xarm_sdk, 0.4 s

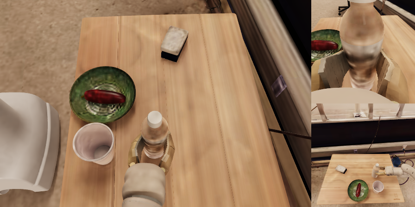R 551 -163 133, 14 93 -34, 99 -15 0, 65. Camera 535 -360 685, 4 45 -89, 100 -8 0
arm.set_servo_cartesian([551.1, -162.8, 132.7, 179.7, -69.8, 81.8])
arm.set_gripper_position(266)

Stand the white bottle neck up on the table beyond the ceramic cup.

arm.set_servo_cartesian([551.3, -162.6, 116.3, 179.6, -69.8, 81.7])
arm.set_gripper_position(100)
